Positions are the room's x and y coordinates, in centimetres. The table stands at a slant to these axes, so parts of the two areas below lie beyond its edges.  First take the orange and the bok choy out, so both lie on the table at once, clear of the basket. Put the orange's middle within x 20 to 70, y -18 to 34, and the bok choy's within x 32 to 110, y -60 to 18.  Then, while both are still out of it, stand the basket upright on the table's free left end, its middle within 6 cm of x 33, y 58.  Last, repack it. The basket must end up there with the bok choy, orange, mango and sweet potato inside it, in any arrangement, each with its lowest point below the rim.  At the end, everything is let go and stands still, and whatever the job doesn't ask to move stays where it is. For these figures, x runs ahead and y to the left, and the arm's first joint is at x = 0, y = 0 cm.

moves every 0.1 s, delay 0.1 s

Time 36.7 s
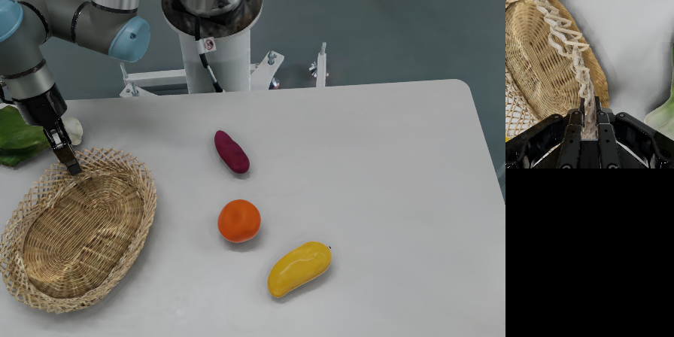C562 R422730369521589460540455420014

R499473499
R499473499
R499477499
R499477499
R500476499
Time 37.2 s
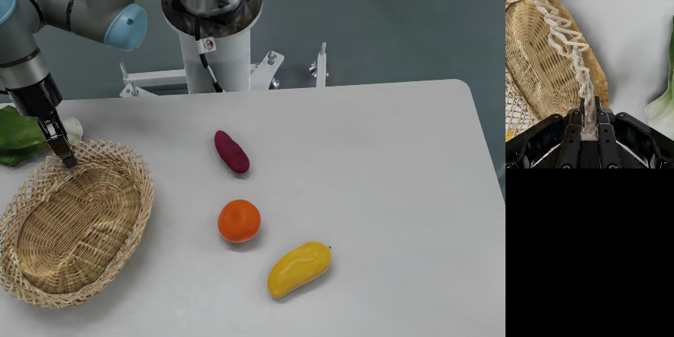C562 R422723369521589460540455420014

R500475499
R500474499
R500473499
R500473499
R500472499
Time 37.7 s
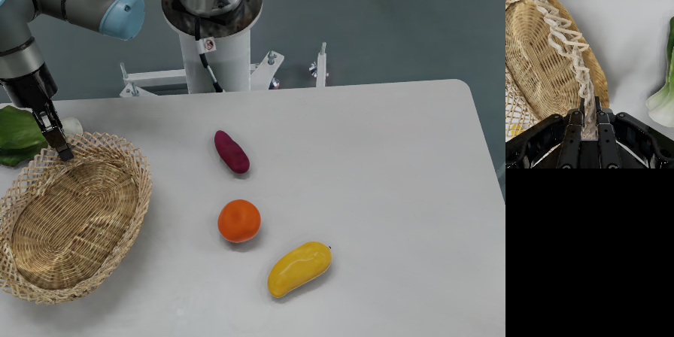C562 R422717369521589460540455420014

R500472499
R499477499
R499482499
R499486499
R500491499
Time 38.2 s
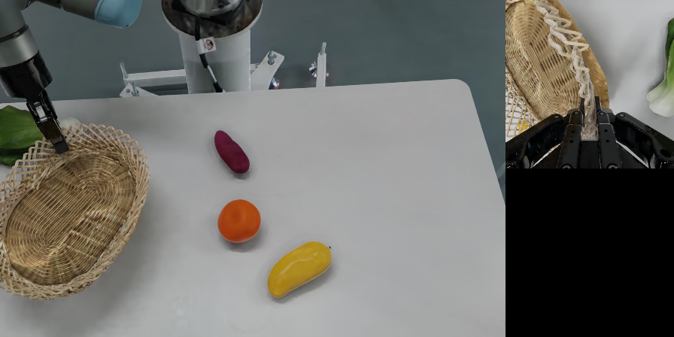C562 R422710369521589460540455420014

R500493499
R500495499
R500496499
R500497499
R500497499
R500497499
R500498499
R500498499
hold
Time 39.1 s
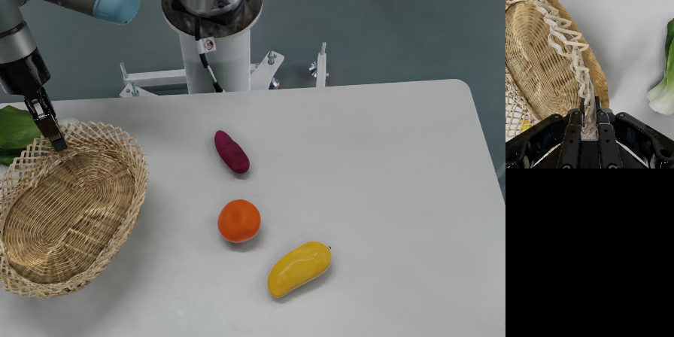C562 R422708369521589460540455420014

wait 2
R506500496500498500490
R523500487500494500490
R550501475500488500490
R583502463500480500490
R618504454500472500490
R601504463500476500490
R625504463500471500490
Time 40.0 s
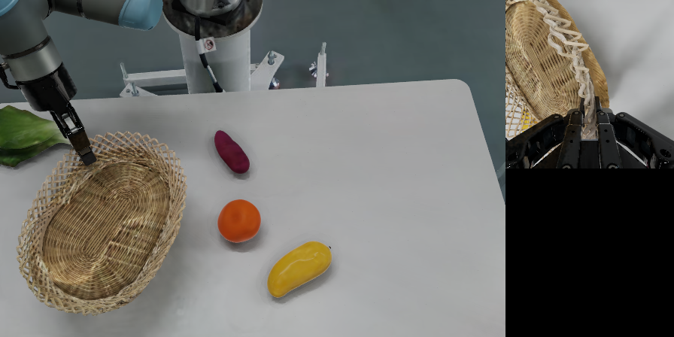C562 R439708361526589463551454427014

R648505469501466500490
R623504477501472500490
R647505485501467500490
R610504493500476500490
R634504502500471500490
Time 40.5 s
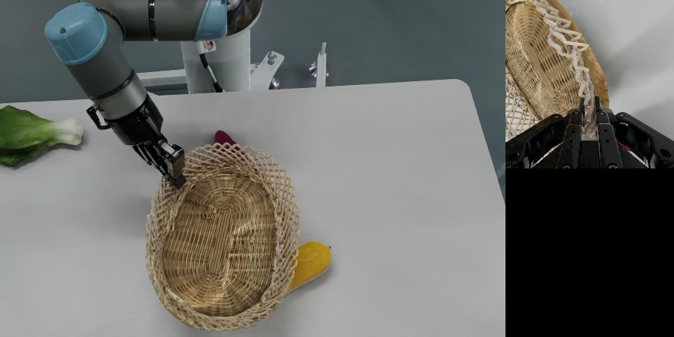C562 R474709352536589472569454444014

R601504505500478500490
R626504514500473500490
R641504525500469500490
R616504523500475500490
R623504533500473500490
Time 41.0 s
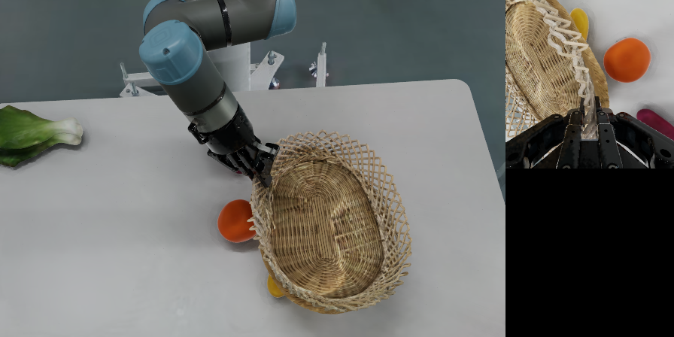C562 R510709353542589482582454465014

R616504539500474500490
R608504542500475500490
R587504537500480501490
R559503527500486501490
R534503517500492501490
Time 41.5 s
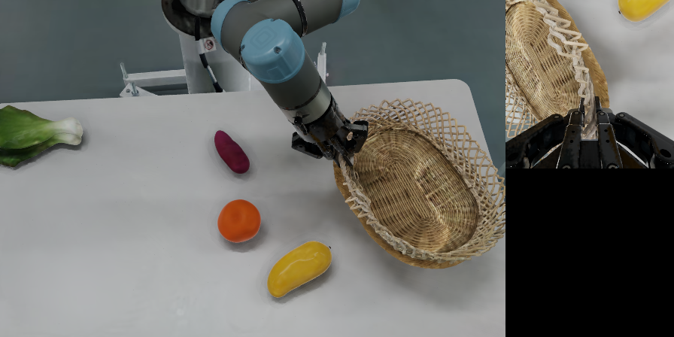C562 R548710364545589495588454490014

R517503509500496500490
R508502504
R503502502
R501502501
R500502501
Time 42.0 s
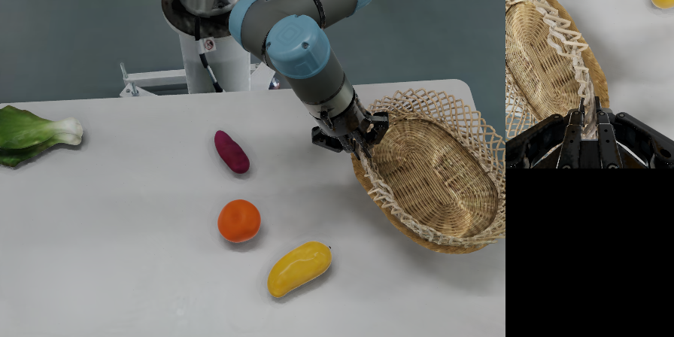C562 R554710367546589497589454495014

R500503501
R500503501
R500502501
R500502500
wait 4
R500507500
R500513500
R500518500
R500522501
R500524501
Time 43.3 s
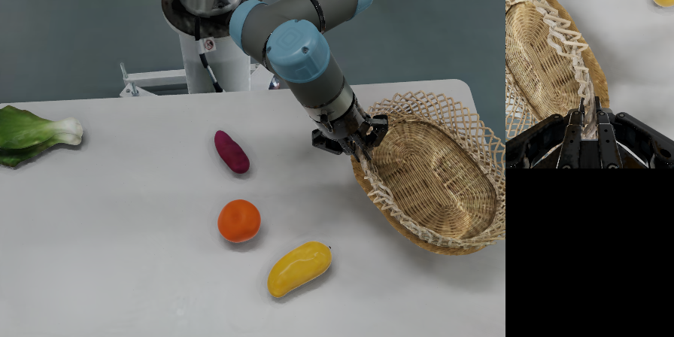C562 R555713367546589497589454495014

R499525501
R499525501
R500525501
R500521500
R500521500
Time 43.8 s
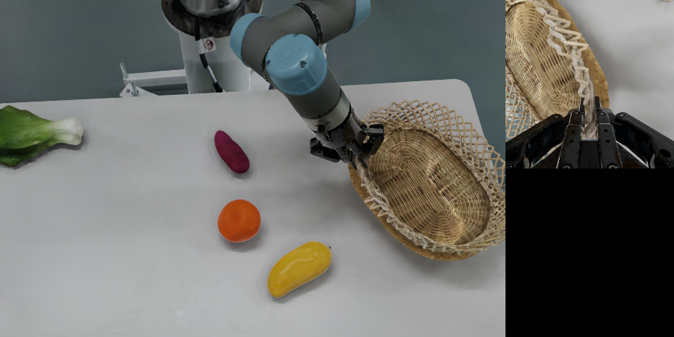C562 R555720367546589497589454495014

R500521500
R500523500
R499524501
R499525501
R499524501
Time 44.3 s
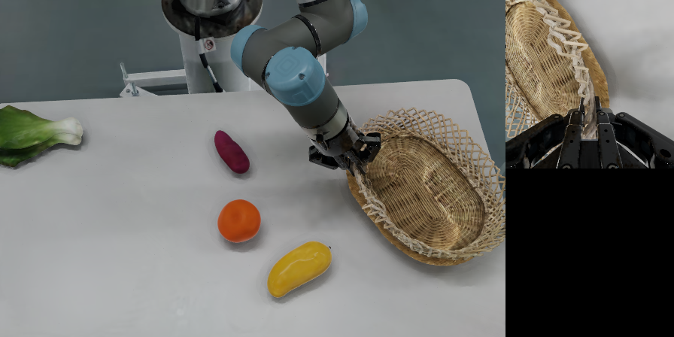C562 R555726367546589497589454495014

R500520501
R500515500
R500511500
R500507500500500500537
R499505501500500500537
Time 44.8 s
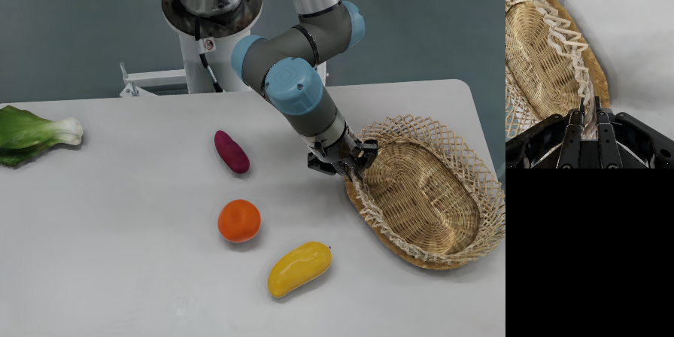C562 R555732367546589497589454495014

R499503501500500500537
R499502501501500501537
R499501501501500501532
R500501500501500501516
hold
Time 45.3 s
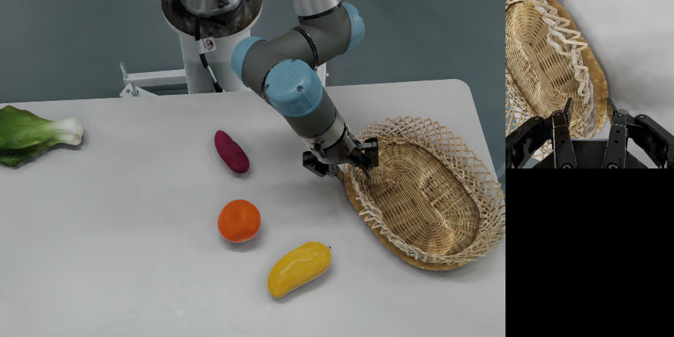C562 R554733367545589498589455495050

hold
hold
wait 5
R498494501
R496488501
R494483501
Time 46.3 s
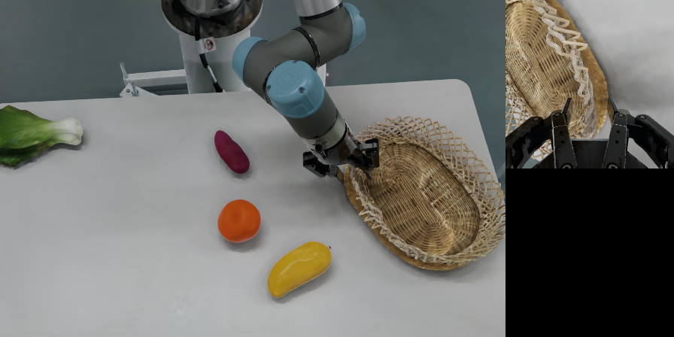C562 R554733367545589498589455495050

R493478500
R492476500
R492475500
R494480500
R496484500
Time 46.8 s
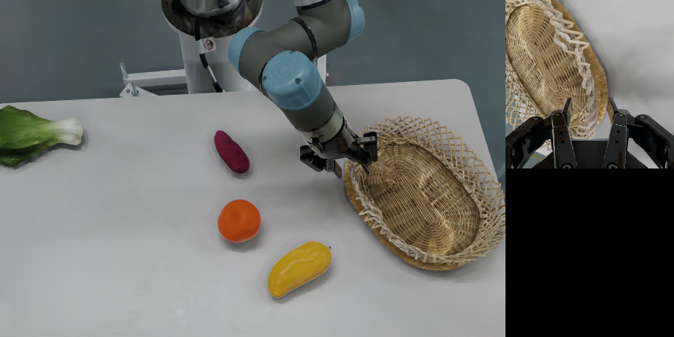C562 R553727367545589498589455495050

R497489499
R499489499499500499520
R499489499499500499520
R500490499499500499520
R500492500499500499520
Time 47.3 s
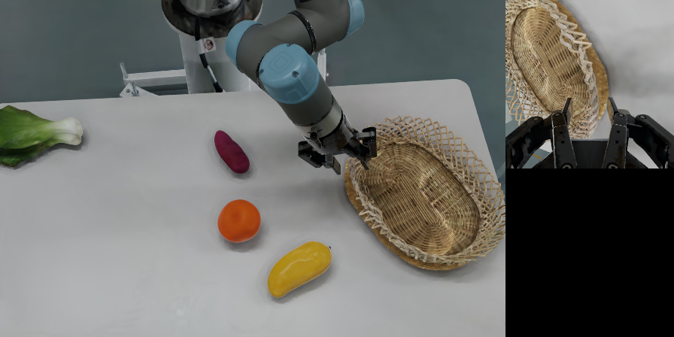C562 R552724367545589498589455495054

R500494500500500500512
R500496500
R500497500
R500498499
R500498499
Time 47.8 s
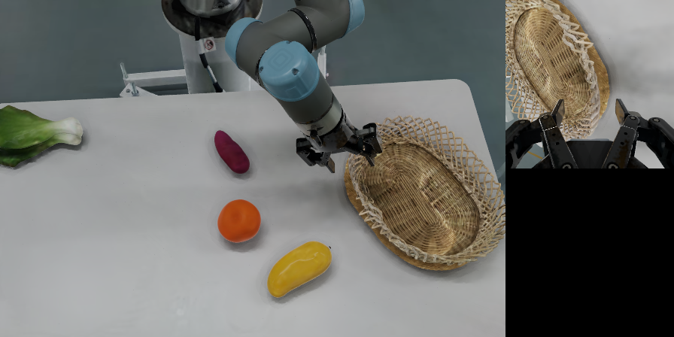C562 R552723367545589498589455495070

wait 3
R496500500499499500500
R485502501497496503500
R469506503495492507500
R450510507493486512500
R432514511491481517500
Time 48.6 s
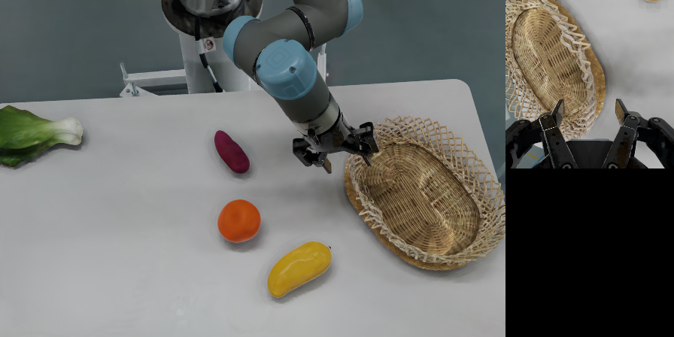C562 R549723367543590497590457498070

R417516516490476520500
R405517521491472523500
R398517526493469525500
R396516530495467525500
R400514532497467524500
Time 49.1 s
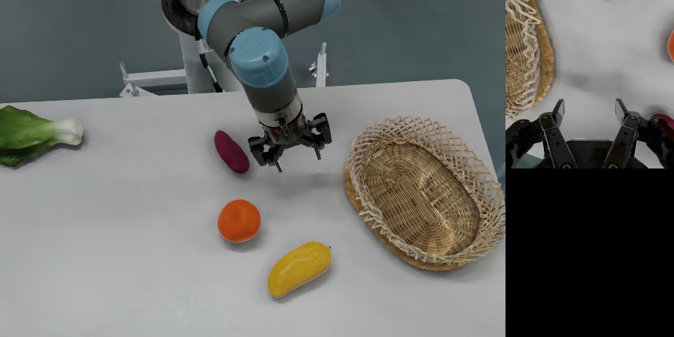C562 R524727372524597497594478525070

R409511532499469522500
R423508529501474518500
R442506523502480514500
R462504516502487509500
R478503510501492505500
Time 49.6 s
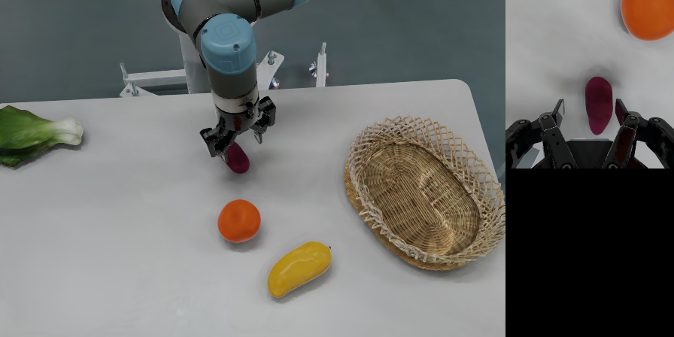C562 R499730380504600499585497552070

R488502506501496503500
R494501503
R497501502
R498501501
hold
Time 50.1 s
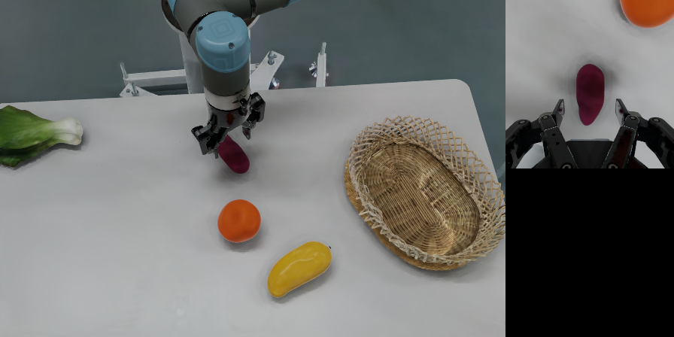C562 R495731382500600500583500556070

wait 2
R500507501
R500513501
R500518501
R500523501
R500525501
R500526501
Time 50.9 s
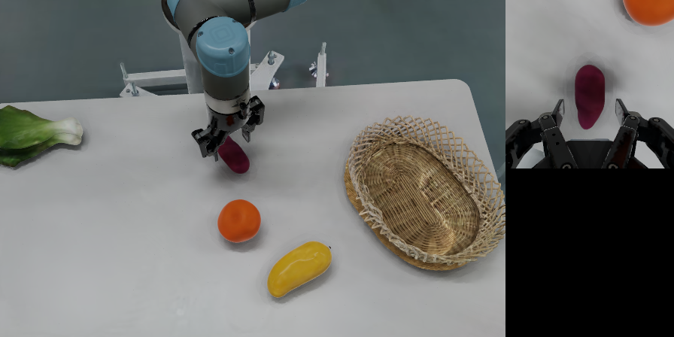C562 R495734382500600500583500556070

R500522501
R500517501
R500513501
R500509501500500500460
R500506501500500500460
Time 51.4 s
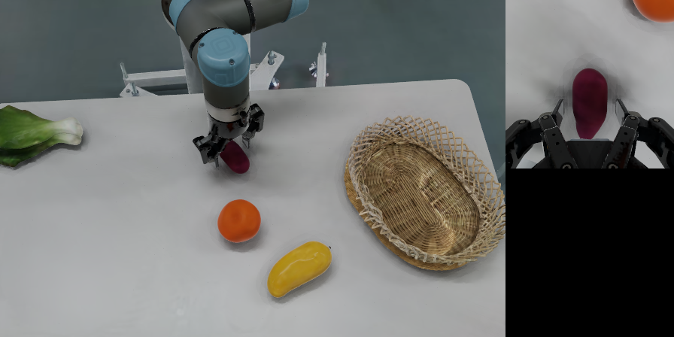C562 R495740382500600500583500556070

R500504501500500500460
R500503501
R500502501500500500460
R500501500500500500460
R500502501500500500460
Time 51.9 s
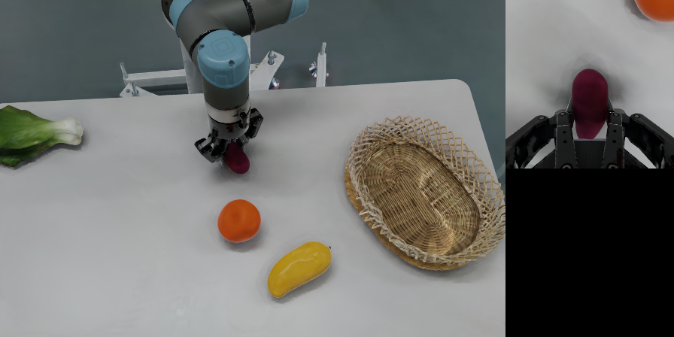C562 R495740382500600500583500556041

R500501501500500500460
R500501501500500500460
hold
hold
hold
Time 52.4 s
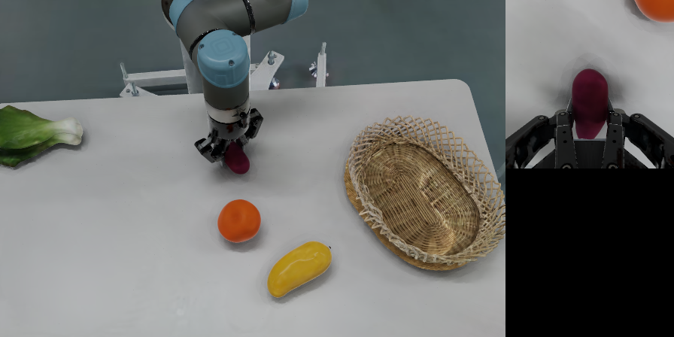C562 R495741382500600499583500556041

hold
R500495501
R500489501
R500483501
R500478500
R500475500
R500474500
R500473500
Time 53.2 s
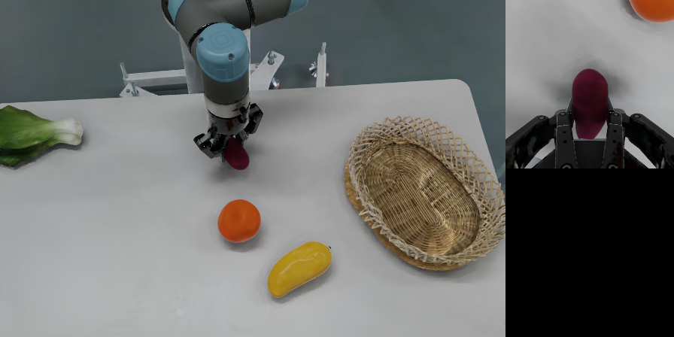C562 R495736382500600500583500556041

R500473499
R501477499
R501478499
R501477499
R500476500
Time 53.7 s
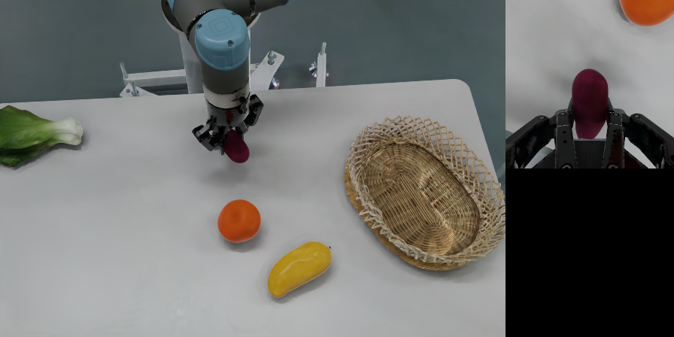C562 R495729382500600500583500556041

R500475500
R500476500
R500481500
R500487499
R500492499
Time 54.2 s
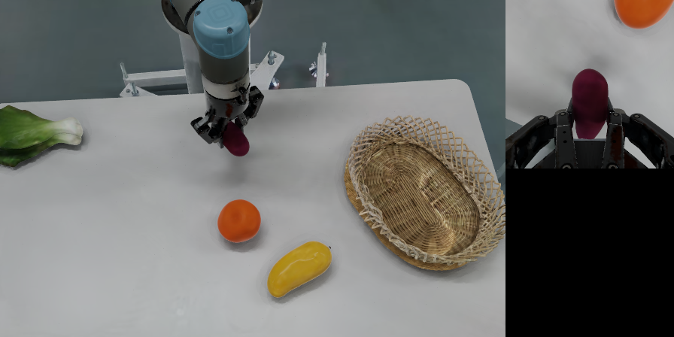C562 R495723382500600500583500556041

R500495499
R500497499
R500497500
R500498500
hold
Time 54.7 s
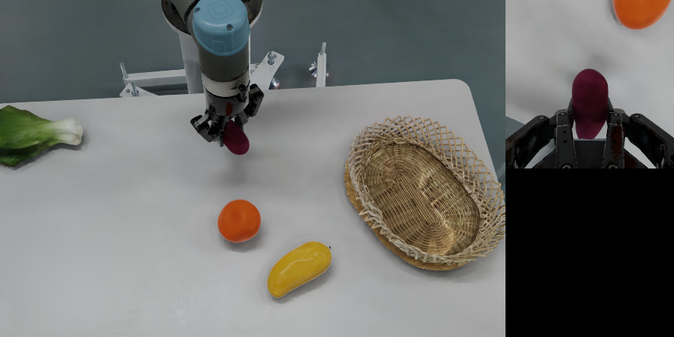C562 R495722382500600500583500556041

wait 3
R507499496500498500490
R526496485500493500490
R555492470500485500490
R590489456501477500490
R627488447501468501490
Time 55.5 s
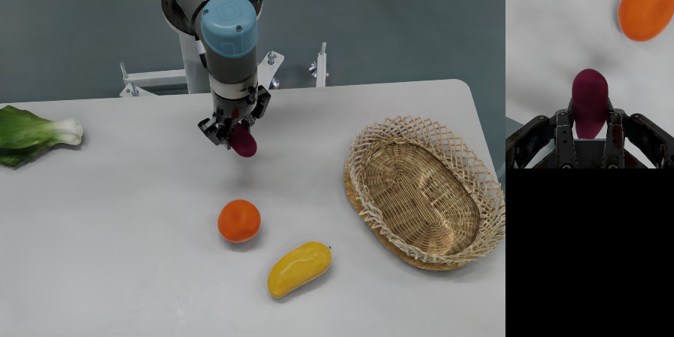C562 R500720379500600499580500561041

R609491457501473500490
R632492460500468500490
R600496474500477500490
R625497477500471500490
R647499485500467500490
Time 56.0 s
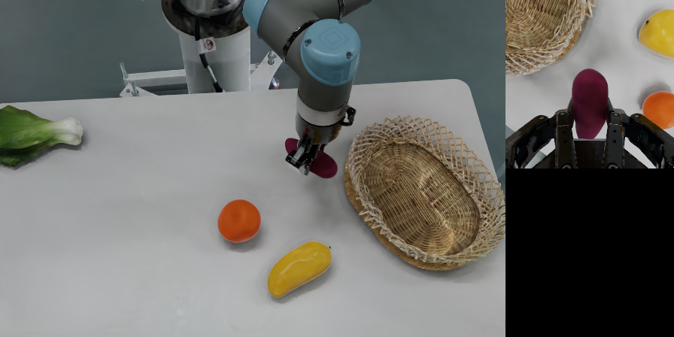C562 R534717365500600500558500581041

R622501490500473501490
R635503499500470501490
R634506508500471501490
R605506509500477500490
R598507514500479500490
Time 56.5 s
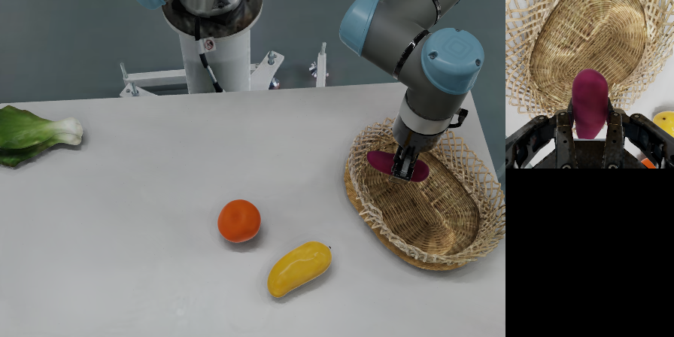C562 R573717362500600500531500595041

R575506513501484500490
R552505511501489500490
R533504508501493500490
R518503505500496501490
R509503503
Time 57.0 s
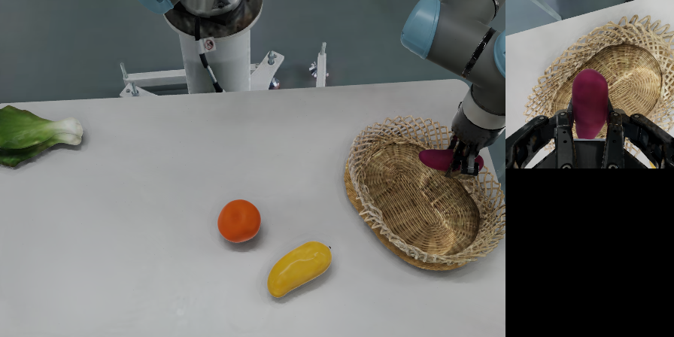C562 R594718365500600500516500599041

R504503501
R502503501
R501503500
R500502501
R500502500
R500502501
R500502501
R500502501
R500502501
R500502501
R500502500
R500502500
R500508500
R500514500
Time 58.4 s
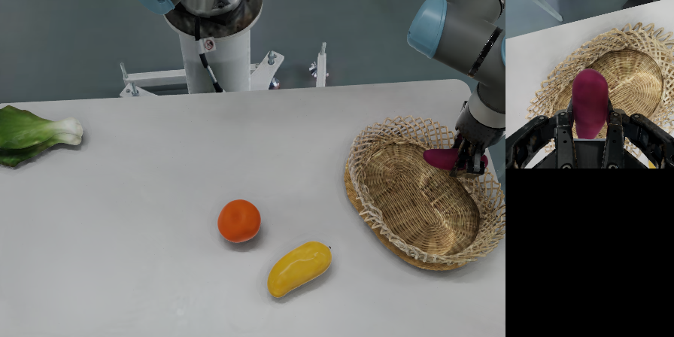C562 R596718366500600500515500599041

R500519500
R500522500
R500524500
R500525500
R500525500
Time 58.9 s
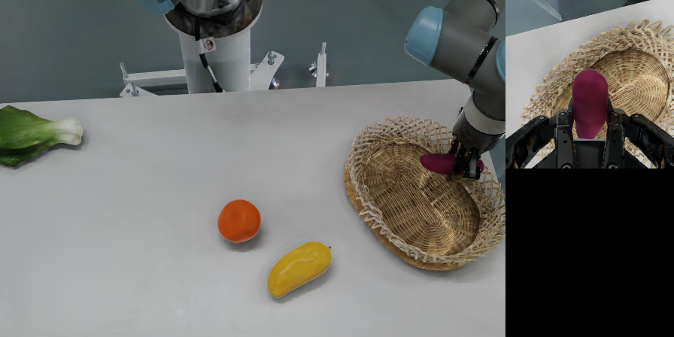C562 R596723366499600500515500599041

R500526500
R500521500
R500521500
R500521500
R500523500
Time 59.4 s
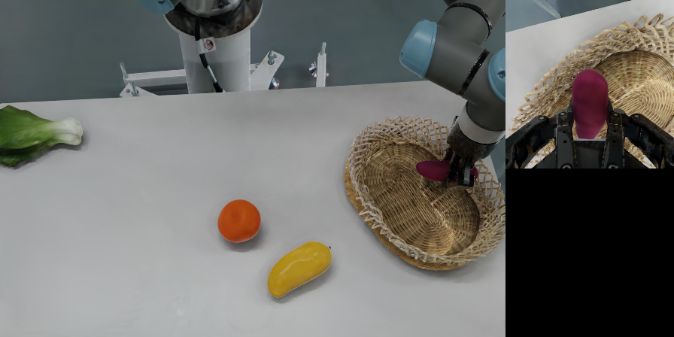C562 R596730366499600500515500599041

R500522500
R500518500
R501514500
R501509500500500500518
R500506499500500500518
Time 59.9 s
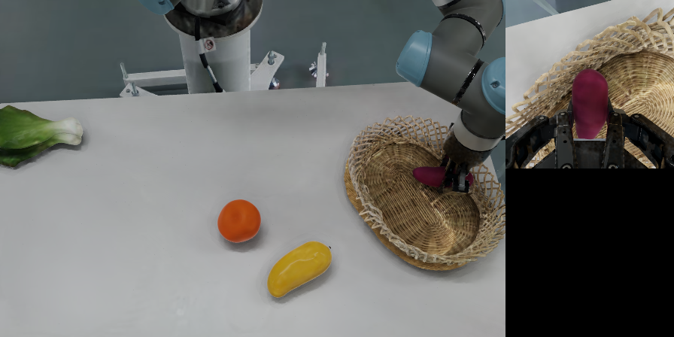C562 R596736366499600500515500599041

R500503499500500500518
R500502499500500500518
R500501500500501499518
hold
hold
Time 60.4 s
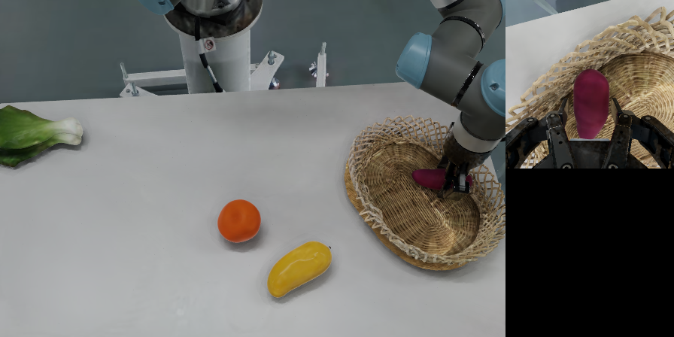C562 R596737366499600500515500599059

hold
hold
hold
hold
hold
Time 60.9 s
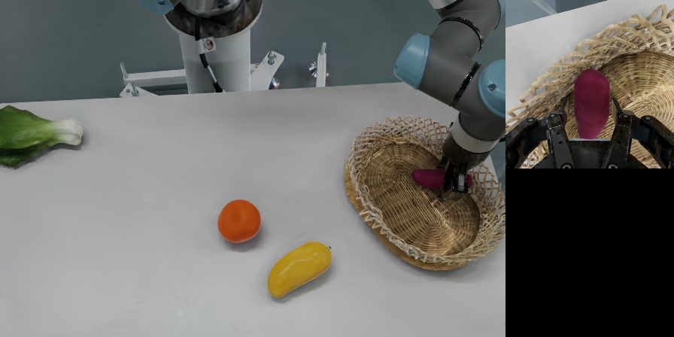C562 R596737366500600500516500599059

hold
R500493499
R500488499
R500482500
R500478500
R500476500
R500476500
R500475500
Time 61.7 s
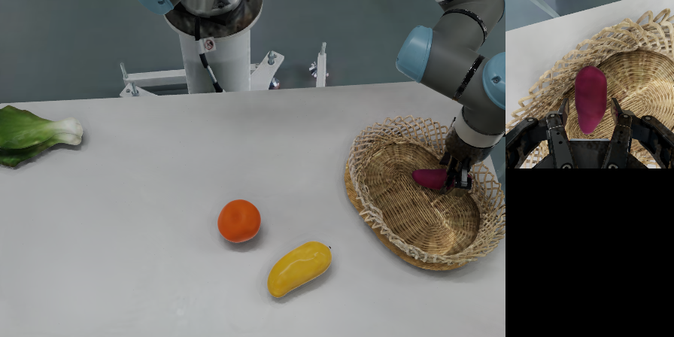C562 R596732366500600500516500599059

R500475500
R501479500
R501481500
R501483500
R500485500500499501516
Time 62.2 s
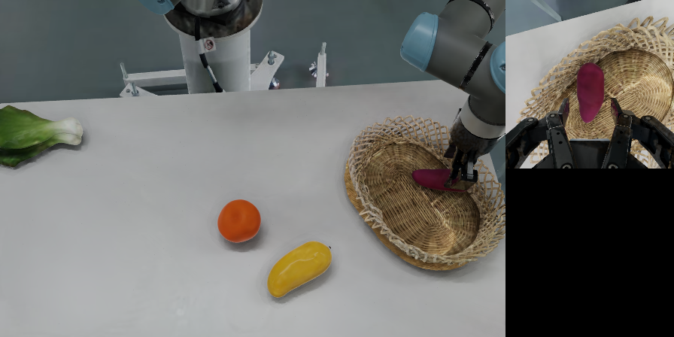C562 R596725366500600500516500599059

R500486500500499501516
R500489500500499501516
R501493500500500500516
R501496500500500500508
R501498500
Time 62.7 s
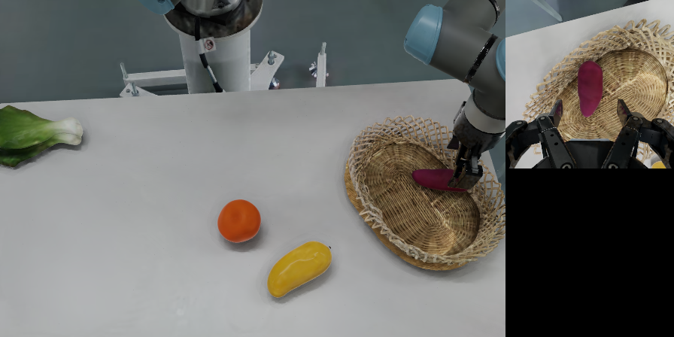C562 R596721366500600500515500599075

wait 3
R496500498500501500500
R485500491500506500500
R466500480500514500500
R442501468501524500500
R416501457501534500500
